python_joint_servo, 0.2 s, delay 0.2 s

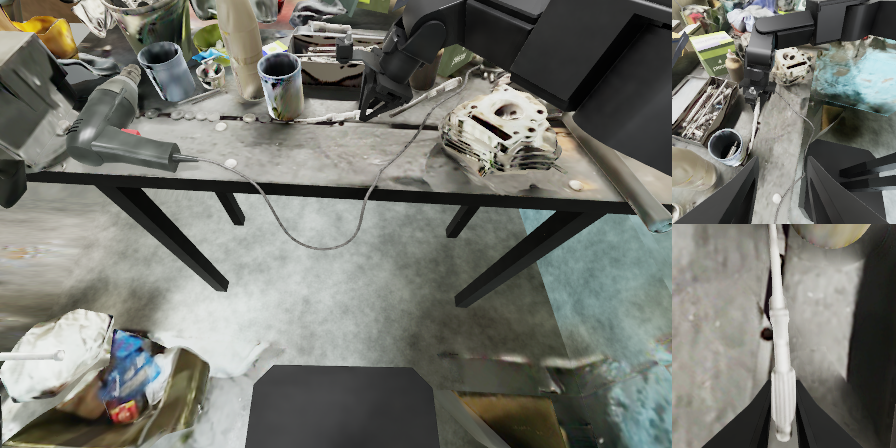R joints -73 11 78 -39 -56 66 45, 674 -23 13, -3 44 -90, 100 7 1, 17. L joints 100 -55 -94 81 113 -52 -51, 577 194 302, 9 -83 -56, -98 -18 11, 37. Torso joints 12. Base. Camera 214 22 394, 50 1 -87, 2 -100 0
right.servo_j([-1.283, 0.196, 1.367, -0.683, -0.979, 1.145, 0.785])
right.gripper.move(0.017)
left.servo_j([1.752, -0.967, -1.645, 1.408, 1.966, -0.913, -0.892])
left.gripper.move(0.037)
torso.move(0.012)
base.move(0.000, 0.000, 0.000)

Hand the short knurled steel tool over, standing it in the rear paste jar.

right.servo_j([-1.277, 0.230, 1.367, -0.769, -1.115, 1.105, 0.913])
right.gripper.move(0.000)
left.gripper.move(0.038)
